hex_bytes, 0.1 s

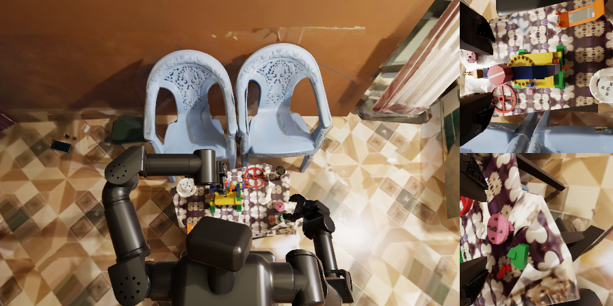R 292 1340 302, -45 87 23, -45 0 -89, 77. L -37 1085 363, 16 98 9, 1 -9 100, 56. Camera 1405, -1 90 43, 100 1 0

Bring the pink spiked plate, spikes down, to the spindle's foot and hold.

7F180786C800800800136800800800800800800529
